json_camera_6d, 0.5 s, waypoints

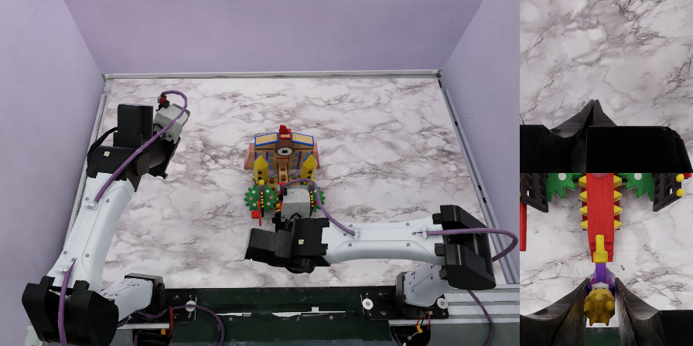R 71 152 883, -1 -23 97, 100 -3 0, 23. L -228 -30 872, 12 -18 97, 89 46 -3, 0. Camera 944, 0 -50 -87
{"right": {"position": [0.071, 0.152, 0.883], "rotation": [-0.031, -0.972, -0.231, 1.000, -0.032, 0.000], "gripper": 0.023}, "left": {"position": [-0.228, -0.030, 0.872], "rotation": [0.442, -0.870, -0.221, 0.889, 0.458, -0.027], "gripper": 0.000}}

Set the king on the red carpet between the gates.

{"right": {"position": [0.070, 0.112, 0.905], "rotation": [-0.026, -0.972, -0.233, 1.000, -0.028, 0.006], "gripper": 0.000}, "left": {"position": [-0.228, -0.030, 0.871], "rotation": [0.441, -0.868, -0.229, 0.888, 0.459, -0.032], "gripper": 0.000}}
